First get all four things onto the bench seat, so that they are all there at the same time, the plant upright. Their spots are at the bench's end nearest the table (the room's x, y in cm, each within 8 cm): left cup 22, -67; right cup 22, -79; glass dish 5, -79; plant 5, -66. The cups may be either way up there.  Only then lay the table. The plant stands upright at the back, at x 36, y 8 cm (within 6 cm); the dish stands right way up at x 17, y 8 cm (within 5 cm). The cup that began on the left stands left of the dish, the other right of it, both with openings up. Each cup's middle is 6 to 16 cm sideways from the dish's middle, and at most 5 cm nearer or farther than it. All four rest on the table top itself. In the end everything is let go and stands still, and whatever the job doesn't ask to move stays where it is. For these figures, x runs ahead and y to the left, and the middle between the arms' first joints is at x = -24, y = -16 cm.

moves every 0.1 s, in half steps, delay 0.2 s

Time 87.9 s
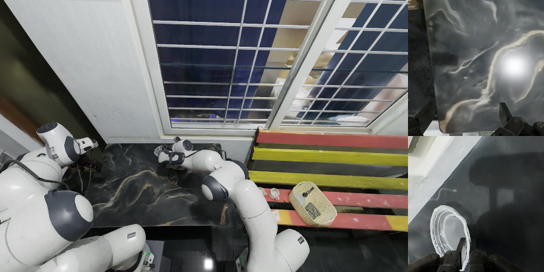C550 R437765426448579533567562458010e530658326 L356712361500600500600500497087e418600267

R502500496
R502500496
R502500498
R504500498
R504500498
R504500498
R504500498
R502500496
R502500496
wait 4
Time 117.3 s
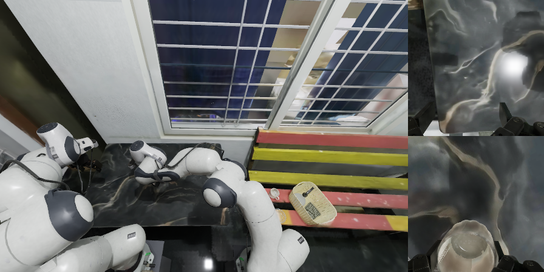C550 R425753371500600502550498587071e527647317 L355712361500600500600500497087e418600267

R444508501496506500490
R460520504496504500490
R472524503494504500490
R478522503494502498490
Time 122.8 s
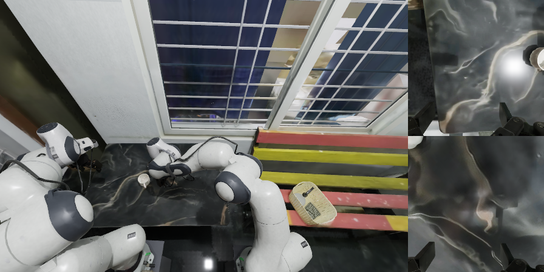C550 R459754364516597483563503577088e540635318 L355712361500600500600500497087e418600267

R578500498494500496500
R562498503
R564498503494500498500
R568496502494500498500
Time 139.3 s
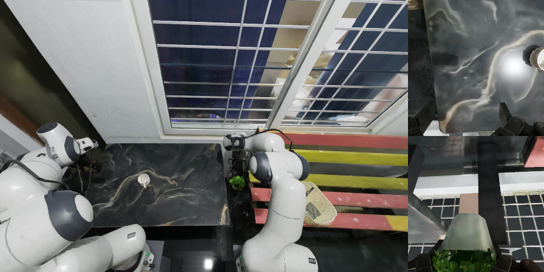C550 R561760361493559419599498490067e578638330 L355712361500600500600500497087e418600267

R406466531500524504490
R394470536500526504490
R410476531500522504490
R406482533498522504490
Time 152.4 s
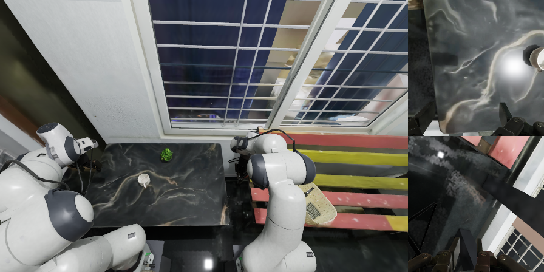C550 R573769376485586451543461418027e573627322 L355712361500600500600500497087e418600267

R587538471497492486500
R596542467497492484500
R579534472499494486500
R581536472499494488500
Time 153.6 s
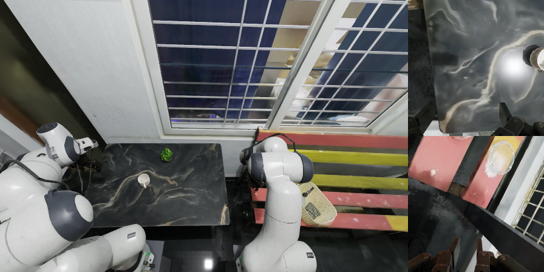C550 R604783365503585448541451423027e576633327 L355712361500600500600500497087e418600267

R585540471497492486500
R594544469497492484500
R579536472497494488500
R581542472497494488500
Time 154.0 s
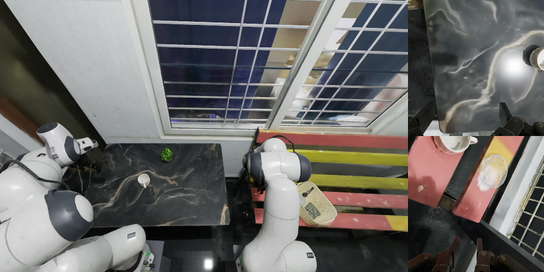C550 R614789362509584447541448425027e577637329 L355712361500600500600500497087e418600267

R585546471497492486500
R593550473497492484500
R579542478497492488500
R577548480497494488500
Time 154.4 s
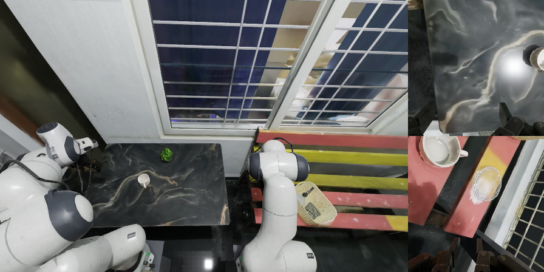C550 R623795358515583446540445427027e578641332 L355712361500600500600500497087e418600267

R579554484497492488500
R587562483497492486500
R575550488497494488500
R570554490497494488500
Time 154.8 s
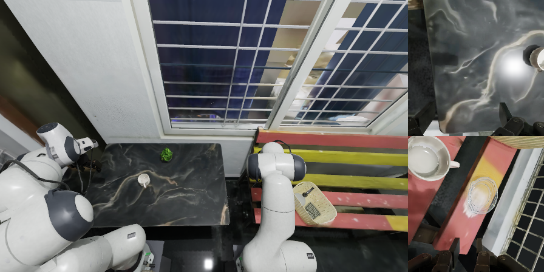C550 R632803353520582446539442428027e579648336 L355712361500600500600500497087e418600267

R562552495497494490500
R556550497499494490500
R552546497499496490500
R550538497499496490500
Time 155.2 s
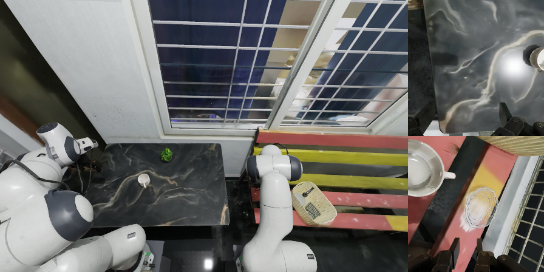C550 R637810351523580445539441429027e580654338 L355712361500600500600500497087e418600267

R544528500500496492500
R540524502500498492500
R536520502500498492500
R536518502500498492500
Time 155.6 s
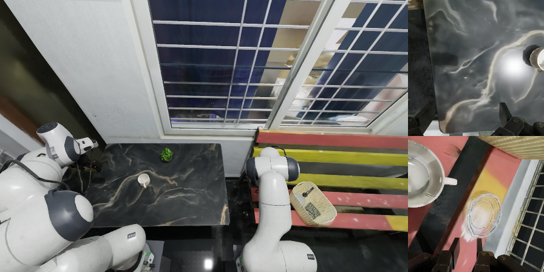C550 R640815350525580445539440430027e581660340 L355712361500600500600500497087e418600267

R534520500500498492500
R534520500500498492500
R534518500500498492500
R532512502500500494500
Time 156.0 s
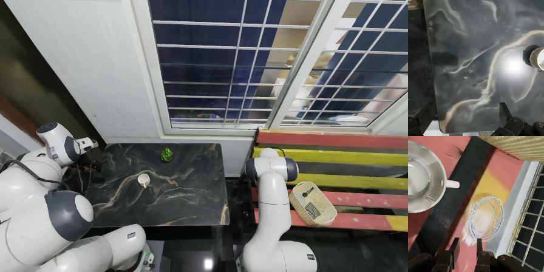C550 R641818350526580445539440430027e581663341 L355712361500600500600500497087e418600267

R530508502502500494500
R530504502502500494500
R526502501502500494500
R526500501500500494500
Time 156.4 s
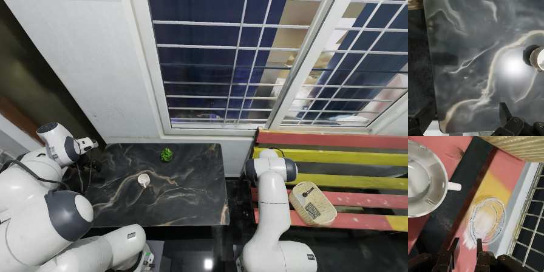C550 R642820350526579445539439431027e582664341 L355712361500600500600500497087e418600267

R524500501500500494500
R522500501
R516502499
R510502499
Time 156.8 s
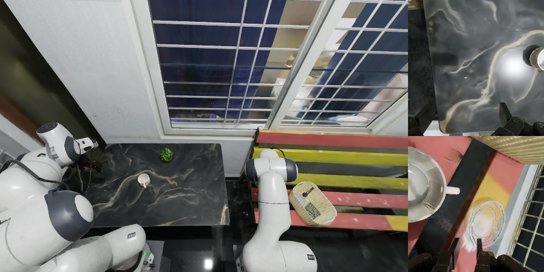C550 R644820350527579445538439431027e582665341 L355712361500600500600500497087e418600267

hold
hold
hold
hold
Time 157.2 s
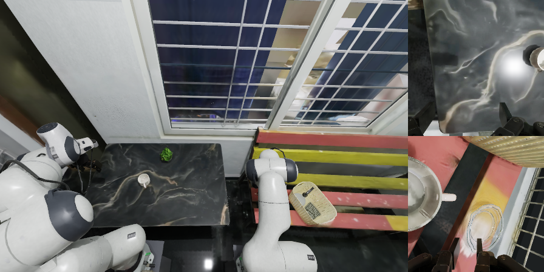C550 R646820350528579445537438431027e583666341 L355712361500600500600500497087e418600267

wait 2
R500504496
R502508492
R507518486
R511528479
R515536475
R515538475
R513530481
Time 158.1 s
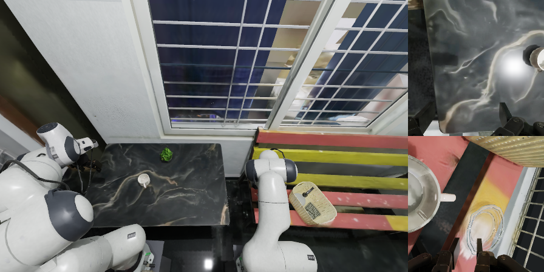C550 R646822349529579445537438431027e583667341 L355712361500600500600500497087e418600267

R511526485
R510520491
R508518492
R508518492
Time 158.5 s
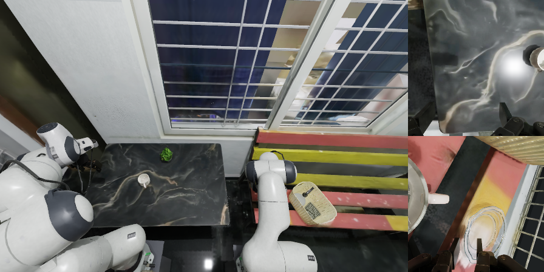C550 R648826345529578445537438431027e584671342 L355712361500600500600500497087e418600267

R506514494
R506516494
R506516494
R504514494
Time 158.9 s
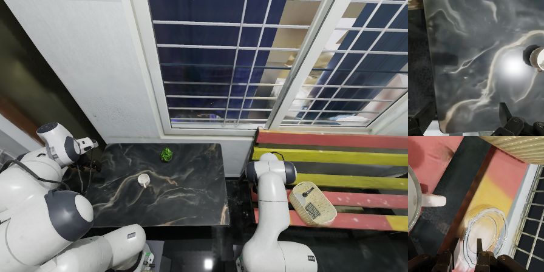C550 R649829344529578445537438431027e585673342 L355712361500600500600500497087e418600267

R504512496
R502508498
R500506500
R500504500
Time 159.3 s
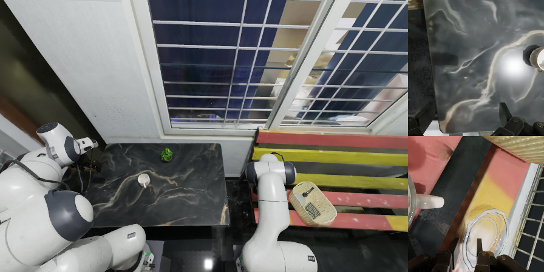C550 R650830343529578445537438431027e585674342 L355712361500600500600500497087e418600267

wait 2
R500504500502500502474
R498504500500500502474
R496502500500500502476
R494502500500500502491
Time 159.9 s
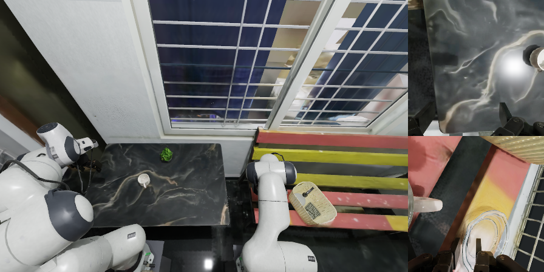C550 R650830343529579445537438431017e586674342 L355712361500600500600500497087e418600267

R494502500500500502491
R494502500500500502491
R494502500
R494502500
R494502500
R494502500
R494502500
R494502500
R494502500
R494502500
R494502500
R494502500
R494502500
R494502500
R494484500
R494468500
R484426501500494502491
R474386499500490502491
R450350497500480500491
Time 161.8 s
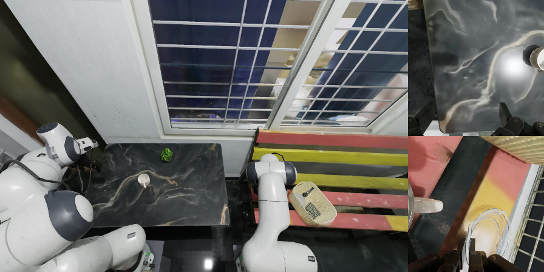C550 R650830344529579446537439430009e585672342 L355712361500600500600500497087e418600267

R455366490498482498491
R441356483498474496491
R423364480498464496491
R409364479498452496491
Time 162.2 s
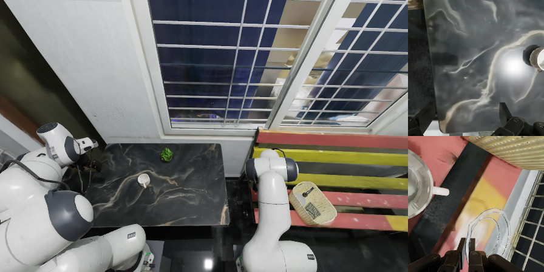C550 R645817347531580449543440432009e580661340 L355712361500600500600500497087e418600267

R391368480500446496491
R381372480500444496491
R387386480502450496491
R401400479502456496491
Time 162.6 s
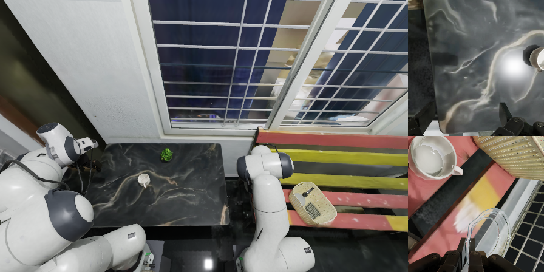C550 R632803349543579457557439445009e566647334 L355712361500600500600500497087e418600267

R419414480504464496491
R427424482504466496491
R429428484504464498491
R431432486504466498491
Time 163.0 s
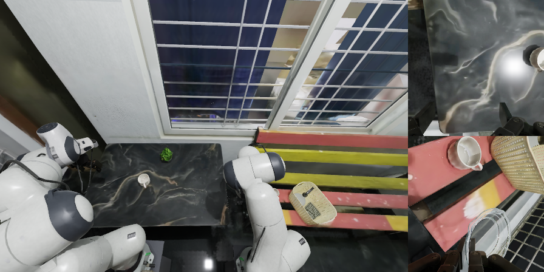C550 R615791349553579469568438461009e551635324 L355712361500600500600500497087e418600267

R427432486504466498491
R421432488504466500491
R425436488504468500491
R423438486504468500491
